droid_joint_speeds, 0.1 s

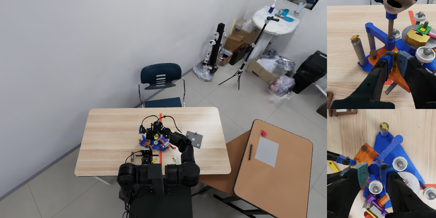R joints 60 2 -71 56 53 38 -61, 322 99 159, -1 44 -90, 100 -3 -3, 13. L joints 19 -9 27 85 -12 25 -18, 278 93 112, 97 0 -23, 0 -100 0, 6. Camera -172 -30 1359, 53 0 -85, -1 -100 -1

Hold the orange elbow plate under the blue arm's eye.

[-0.01, -0.03, -0.01, -0.07, -0.02, 0.05, 0.05, 1.00, 0.00, 0.00, 0.00, 0.00, 0.00, 0.00, 0.00, 1.00]
